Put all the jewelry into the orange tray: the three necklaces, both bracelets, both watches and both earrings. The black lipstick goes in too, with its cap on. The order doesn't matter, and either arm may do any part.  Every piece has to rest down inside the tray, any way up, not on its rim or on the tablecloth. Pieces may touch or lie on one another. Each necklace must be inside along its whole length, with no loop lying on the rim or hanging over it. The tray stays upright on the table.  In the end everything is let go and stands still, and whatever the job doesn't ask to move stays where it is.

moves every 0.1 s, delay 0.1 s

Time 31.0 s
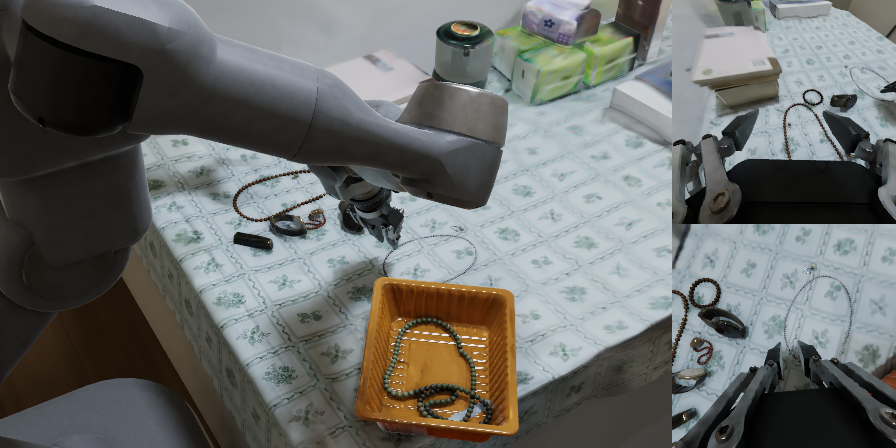C539 R527728523524591534581501441026e533612422 L478706579579557523527501404088e347646510

R501503502e497507500
hold
R502500500
hold
hold
hold
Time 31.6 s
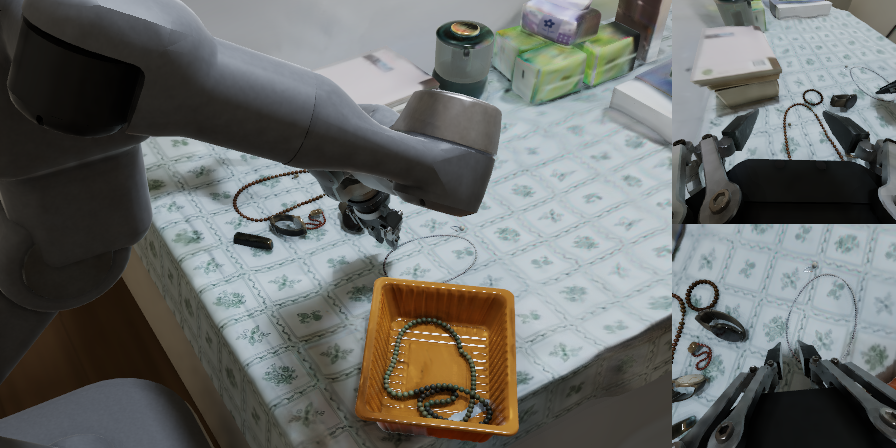C539 R527728523524591534580501441026e532614423 L478706579579557523527501404088e347646510

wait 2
R502504503
R503509506500501500500
R503513506
R503515506
R502512503
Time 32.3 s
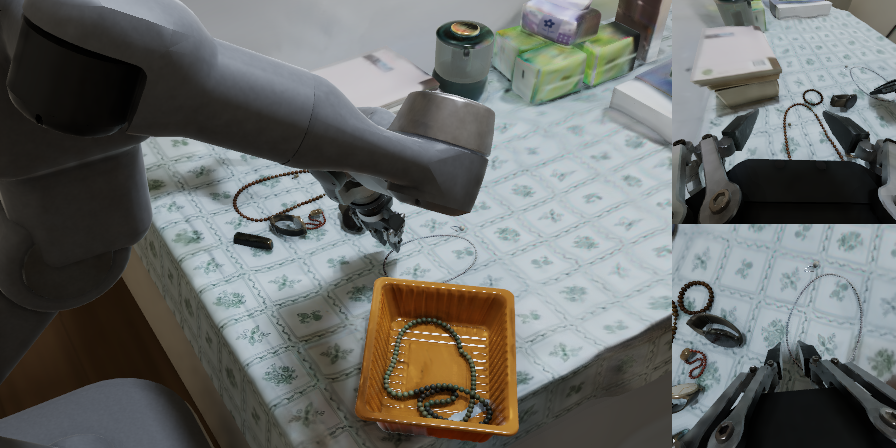C539 R529732525525591534580501440026e531616425 L478706579579557523527501404088e347646510

R500509500
R499506500e495509499
R499504500e496509498
R498504499499501500475
R499504497499501500474
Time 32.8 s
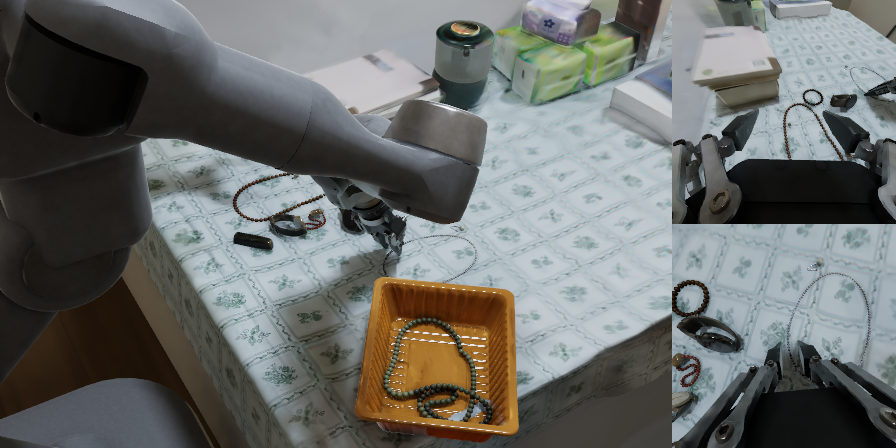C539 R530734526526591534579500439017e529619425 L478706579579557523527501404088e347646510

R496503499500500501483
R498501500
hold
hold
hold
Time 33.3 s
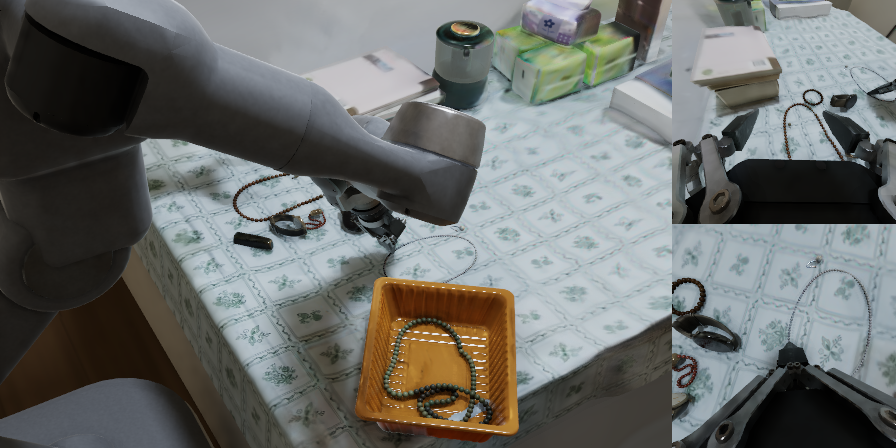C539 R529735526525591534579501439001e529619425 L478706579579557523527501404088e347646510

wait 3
R500497499500499500500
R500493499499498500500
R503485499499497500500
R506478500500496499500
R508469500501494499500
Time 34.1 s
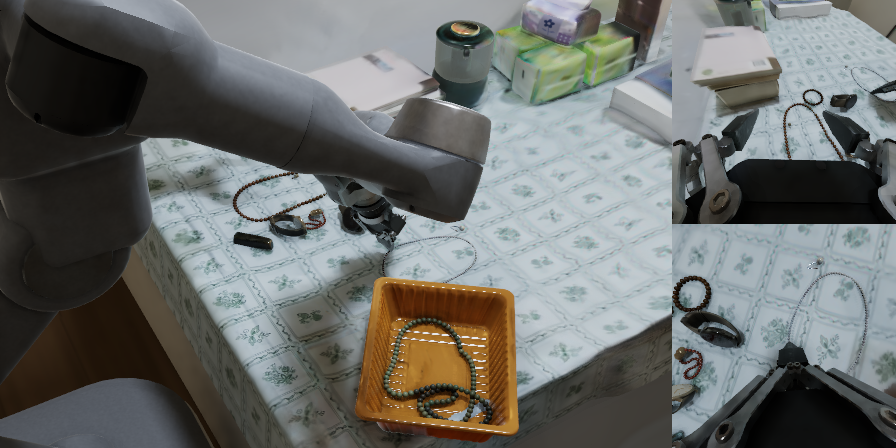C539 R529732525523591533581500442001e530616424 L478706579579557523527501404088e347646510

R508461501501492500500e512480483
R511450501501490499500e514472481
R512443501501489499500
R513435501501488499500
R514431501501487499500
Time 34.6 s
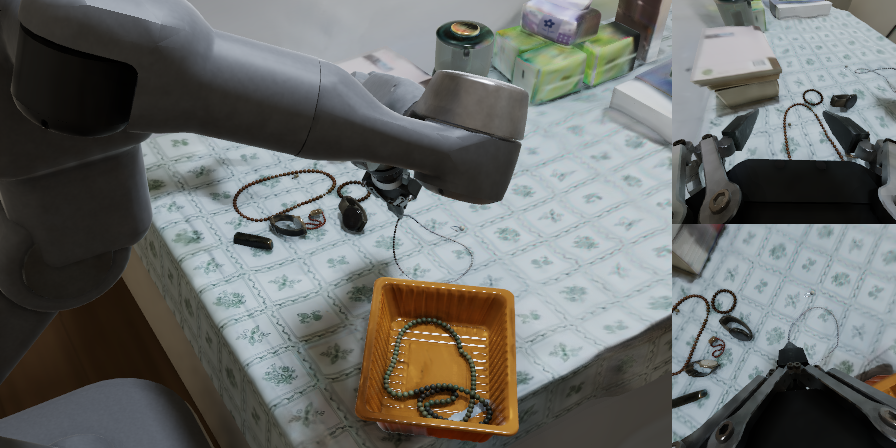C539 R532708524516592537591501459001e537601415 L478706579579557523527501404088e347646510

R515428498502487499500
R515428494502487499500e509442477
R516434486501487498500e505440474
R517440479501487497500
R516451470501489498500
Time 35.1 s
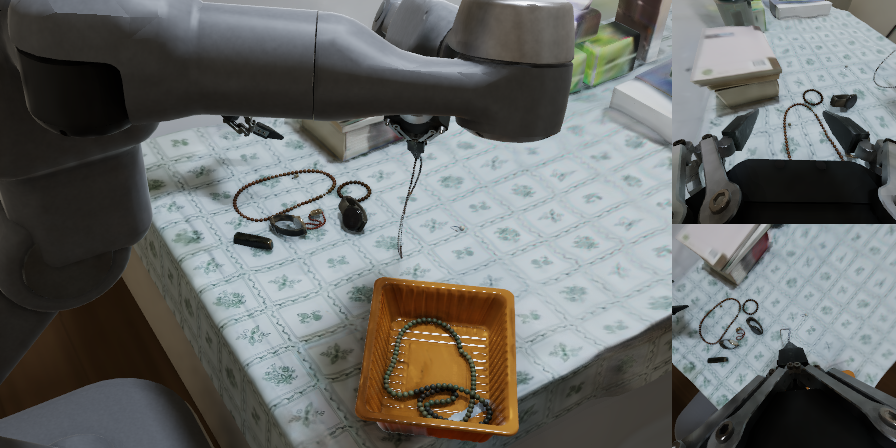C539 R536679520506591541598502480001e541579404 L478706579579557523527501404088e347646510

R517458464500490498500e490438468
R517469455499491498500e486451462
R518475449499492498500
R516485444500493499500
R515491443501494499500
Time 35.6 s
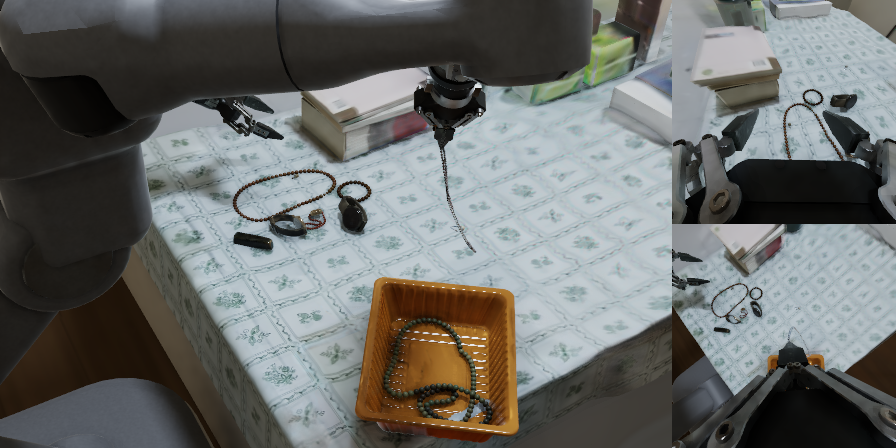C539 R543662497499591541600500500001e535557383 L478706579579557523527501404088e347646510

R513496444500495500500e478487455
R512498447500495500500e477486462
R513499453500495499500
R511500459500496500500
R508499469
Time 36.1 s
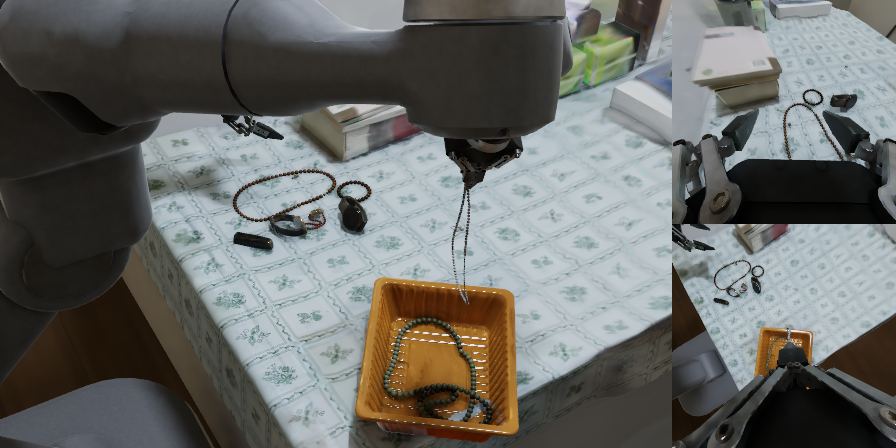C539 R548662472494591541599501511001e526553363 L478706579579557523527501404088e347646510

R509498474500498500500e487493486
R506498483e491489494
R507499487
R504499494
R503499498
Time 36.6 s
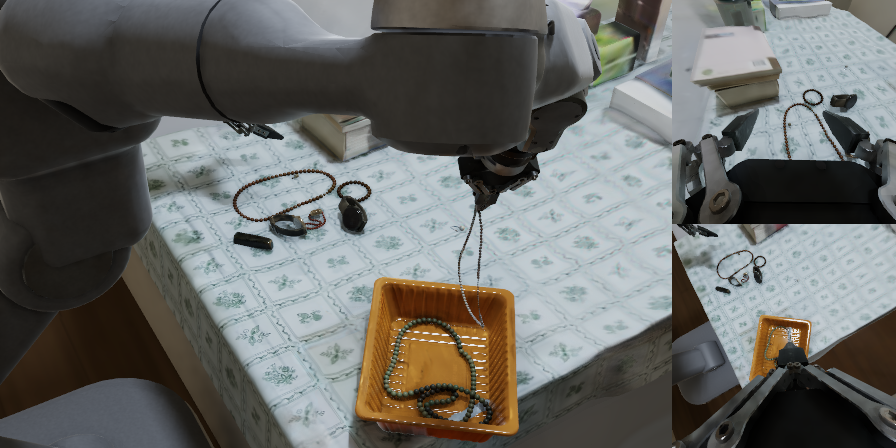C539 R550662464493591541599502513001e522552358 L478706579579557523527501404088e347646510

R502499500
R502499500
hold
hold
hold
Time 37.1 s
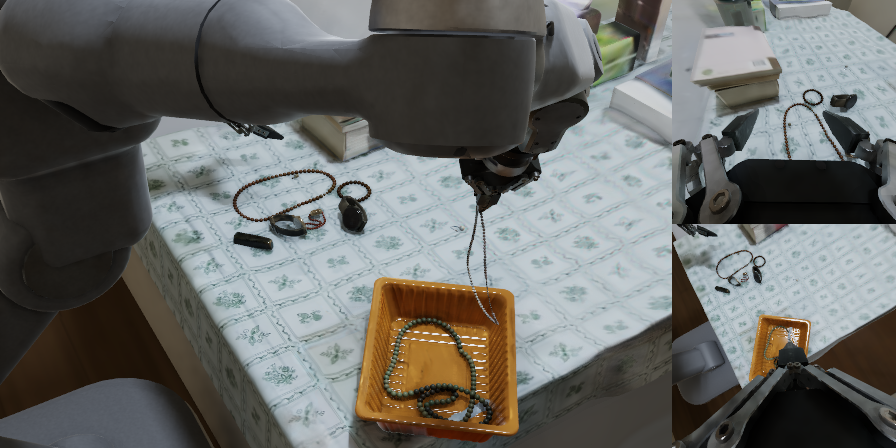C539 R550662464493591541599501513001e522552357 L478706579579557523527501404088e347646510

hold
R501505500
R501510500
R499521499
R499529499e509500513
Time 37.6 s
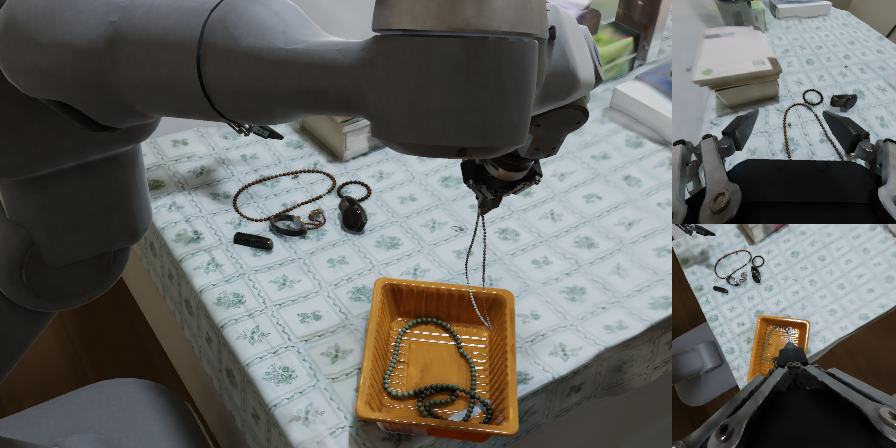C539 R551665464494591542599500513001e523553359 L478706579579557523527501404088e347646510

R498541498e513504518
R498549497
R494554495499500501500
R491554495
R485551492
